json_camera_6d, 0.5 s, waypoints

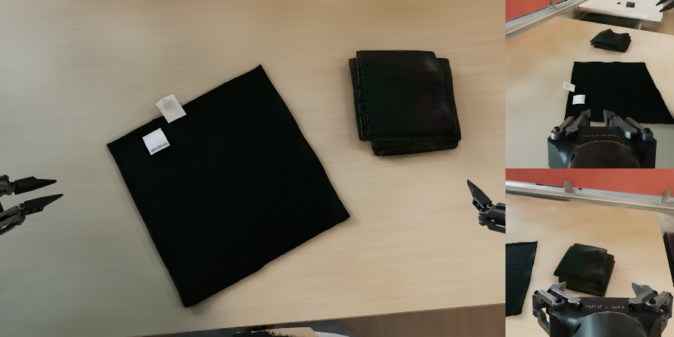R 348 0 870, -26 -58 77, 95 -32 7, 102. L -284 30 882, 72 -22 66, 48 84 -25, 22. Camera 1017, 0 -27 -96
{"right": {"position": [0.348, 0.000, 0.870], "rotation": [-0.200, -0.748, -0.633, 0.946, -0.316, 0.074], "gripper": 0.102}, "left": {"position": [-0.284, 0.030, 0.882], "rotation": [0.499, -0.495, -0.711, 0.484, 0.840, -0.245], "gripper": 0.022}}

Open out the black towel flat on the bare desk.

{"right": {"position": [0.348, 0.000, 0.870], "rotation": [-0.200, -0.748, -0.633, 0.946, -0.316, 0.074], "gripper": 0.102}, "left": {"position": [-0.289, 0.025, 0.882], "rotation": [0.500, -0.492, -0.712, 0.483, 0.841, -0.242], "gripper": 0.022}}
